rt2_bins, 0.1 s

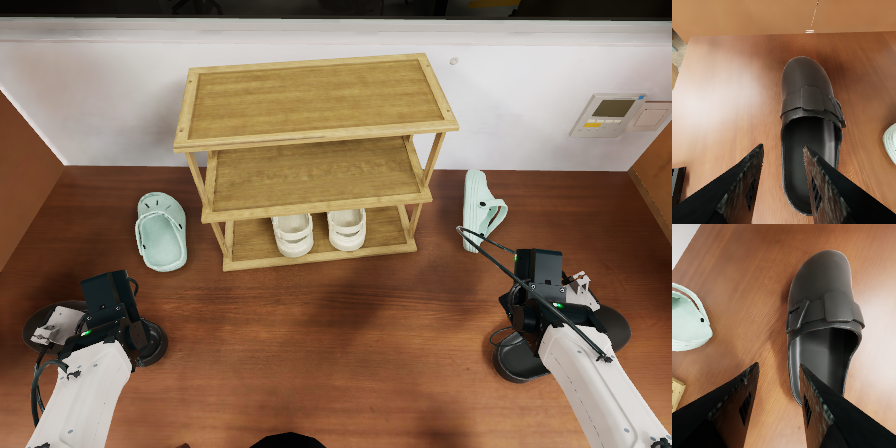R 281 -347 116, 38 -44 -81, -89 -43 -18, 42. L 206 445 110, 14 69 -71, 99 -15 5, 41. Camera -11 9 786, 59 1 -80, 2 -100 0

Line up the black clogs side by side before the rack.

0 128 128 128 128 128 128 139 128 128 128 128 128 128 140
